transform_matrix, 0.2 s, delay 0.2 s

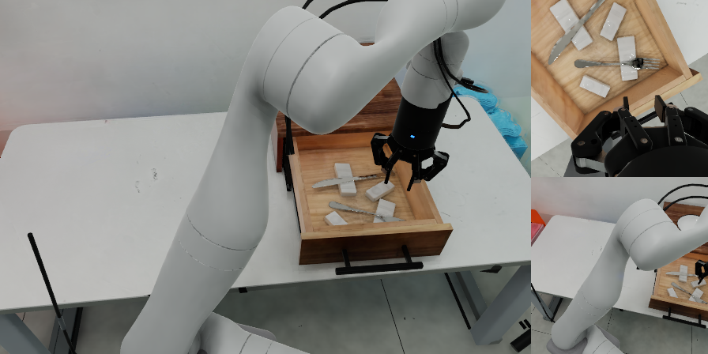R 449 -129 211, -1 0 -100, -10 -99 0, 41. Camera -194 -88 858, 64 23 -73, 35 -94 0
matrix: 0.995 -0.102 -0.007 0.449 -0.102 -0.995 -0.002 -0.129 -0.006 0.002 -1.000 0.211; gripper: 0.041

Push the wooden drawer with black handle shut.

matrix: 0.996 -0.089 0.001 0.442 -0.089 -0.996 0.004 -0.130 0.001 -0.004 -1.000 0.219; gripper: 0.042
